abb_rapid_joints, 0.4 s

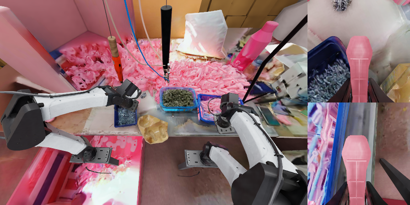R joints -15 55 34 -56 16 70, 154 -402 89, 14 -33 -93, -99 -7 -12, 21. L joints -41 88 55 -33 -6 -14, 275 96 96, 38 -18 -91, -43 -90 0, 21. Camera -85 -48 663, 56 3 -82, 3 -100 -2
T_ROB_R: MoveAbsJ [-15.3,54.9,34.4,-56.2,16.5,69.7], vmax, fine, tool0;
T_ROB_R: g_MoveTo 21.0;
T_ROB_L: MoveAbsJ [-41.2,87.7,55.3,-33.2,-6.3,-14.3], vmax, fine, tool0;
T_ROB_L: g_MoveTo 21.5;

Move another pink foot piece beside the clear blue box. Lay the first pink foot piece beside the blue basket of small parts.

T_ROB_R: MoveAbsJ [-20.3,58.9,30.0,-47.6,15.9,69.6], vmax, fine, tool0;
T_ROB_R: g_MoveTo 15.9;
T_ROB_L: MoveAbsJ [-47.7,99.3,63.5,-29.4,-10.6,-21.4], vmax, fine, tool0;
T_ROB_L: g_MoveTo 15.6;
